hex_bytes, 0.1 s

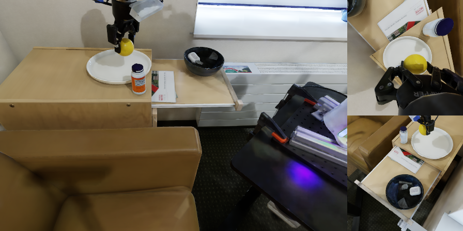R -159 345 681, -12 99 7, -49 0 -87, 70. Camera 501, 4 71 70, 100 -6 0

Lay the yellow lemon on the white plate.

7F581B8B28028037F6A4B
